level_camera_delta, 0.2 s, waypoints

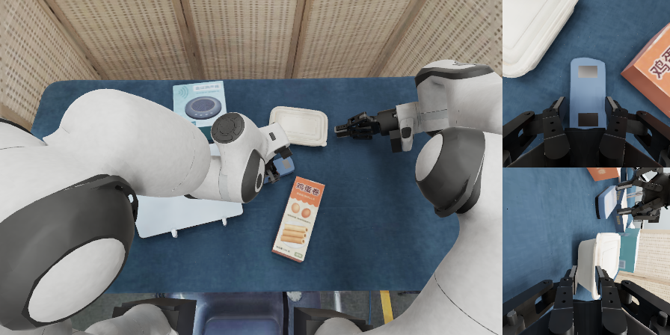R 284 771 442, -88 47 5, -47 -88 3, 24. L 60 778 326, 32 94 14, 40 0 -92, 52. Camera 826, 0 92 38, 100 0 0

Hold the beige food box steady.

R500500500500500500501 L494460530500514495462
